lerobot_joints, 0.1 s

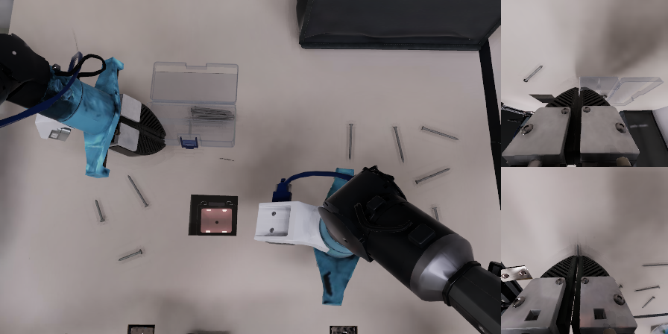R joints 38 90 -49 -1 53 -42, 197 -129 21, 0 -1 -100, 99 -14 0, 2. L joints -6 112 -73 -38 60 -72, 349 122 27, -3 -52 -85, 100 -4 -1, 2. Camera 119 -29 692, 27 1 -96, 0 -100 -1
{"right_j1.pos": 37.9, "right_j2.pos": 90.1, "right_j3.pos": -48.7, "right_j4.pos": -0.6, "right_j5.pos": 53.4, "right_j6.pos": -42.4, "right_grip.pos": 3, "left_j1.pos": -5.6, "left_j2.pos": 112.4, "left_j3.pos": -72.5, "left_j4.pos": -37.6, "left_j5.pos": 59.8, "left_j6.pos": -71.6, "left_grip.pos": 2}

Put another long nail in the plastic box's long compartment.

{"right_j1.pos": 34.3, "right_j2.pos": 91.8, "right_j3.pos": -56.7, "right_j4.pos": 2.8, "right_j5.pos": 56.6, "right_j6.pos": -48.3, "right_grip.pos": 0, "left_j1.pos": -5.6, "left_j2.pos": 112.4, "left_j3.pos": -72.5, "left_j4.pos": -37.6, "left_j5.pos": 59.8, "left_j6.pos": -71.6, "left_grip.pos": 0}
